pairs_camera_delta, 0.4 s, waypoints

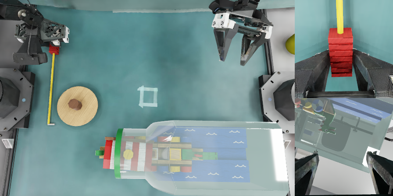R 225 -106 522, -19 95 25, 93 9 35, 60. L -325 -189 704, -1 17 99, -100 -1 -1, 23. Camera 667, 1 -21 -98

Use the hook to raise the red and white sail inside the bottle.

R: position x=+0 y=+0 z=+0 | L: position x=+16 y=-1 z=-60 rotation rx=-1.1 ry=-0.5 rz=-1.8 grip=-23
